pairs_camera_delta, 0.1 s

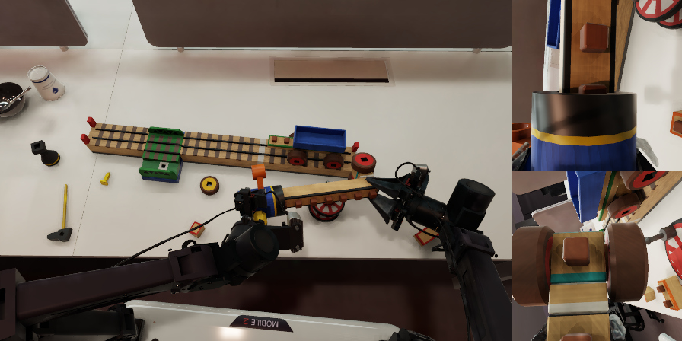R 247 37 743, -79 -40 46, 2 74 68, 32. L 13 73 714, 31 -48 82, 8 88 48, 64. Camera 878, 0 -44 -90

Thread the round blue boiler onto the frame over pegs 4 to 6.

R: position x=-2 y=+4 z=+4 rotation rx=-2.5 ry=-0.7 rz=+0.4 grip=-32 | L: position x=+13 y=+4 z=-3 rotation rx=-0.2 ry=+3.0 rz=+1.9 grip=-41
